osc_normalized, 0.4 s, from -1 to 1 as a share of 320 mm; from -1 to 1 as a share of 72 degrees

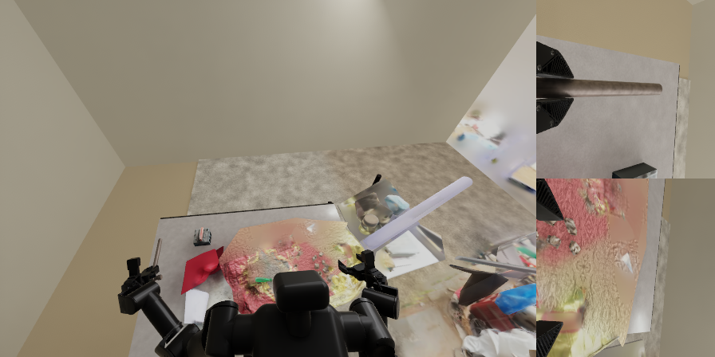R 369 -329 177, 77 24 -60, 28 -96 -2, 103. L 360 723 107, 70 11 -71, 16 -99 0, 22. Camera -117 77 1276, 71 0 -71, -1 -100 -1

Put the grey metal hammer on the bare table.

[0.000, 0.000, 0.000, 0.000, 0.000, 0.000, -1.00, 0.000, 0.001, -0.274, 0.004, 0.004, 0.005, 1.00]
